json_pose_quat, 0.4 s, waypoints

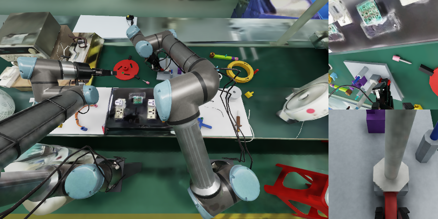R 690 39 30, -4 -43 -90, -100 8 0, 21. L 497 274 225, 43 -66 -62, 44 75 -49, 30. Camera 76 1 753, 38 0 -93, 1 -100 0
{"right": {"position": [0.690, 0.039, 0.030], "rotation": [0.164, 0.662, -0.716, 0.151], "gripper": 0.021}, "left": {"position": [0.497, 0.274, 0.225], "rotation": [0.295, 0.140, 0.888, -0.324], "gripper": 0.030}}

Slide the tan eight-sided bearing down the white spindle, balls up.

{"right": {"position": [0.690, 0.039, 0.071]}, "left": {"gripper": 0.031}}
